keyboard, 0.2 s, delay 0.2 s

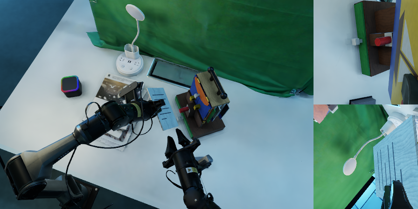R 61 773 240, -22 34 92, -68 62 -39, 36. L 0 754 331, 53 74 41, 77 -63 14, 4. Camera 1020, 0 91 42, 100 0 0

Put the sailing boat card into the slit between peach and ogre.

R> d2 f1 e1 L> d1 r2 w1 k1 q1 l1 x4
